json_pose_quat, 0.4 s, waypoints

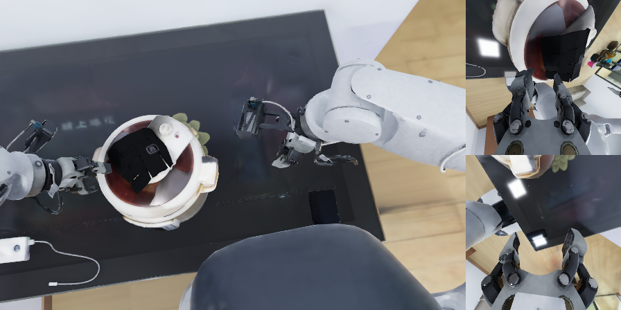R 379 -98 381, 9 29 -95, 92 -39 -3, 89. L 385 297 337, 16 -44 -88, 31 -83 47, 34. Camera 189 33 1027, 27 -4 -96, -15 -99 0
{"right": {"position": [0.379, -0.098, 0.381], "rotation": [0.099, -0.826, -0.542, -0.119], "gripper": 0.089}, "left": {"position": [0.385, 0.297, 0.337], "rotation": [0.238, 0.955, 0.172, 0.039], "gripper": 0.034}}

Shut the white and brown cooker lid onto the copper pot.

{"right": {"gripper": 0.090}, "left": {"position": [0.370, 0.343, 0.369], "rotation": [0.239, 0.954, 0.174, 0.041]}}
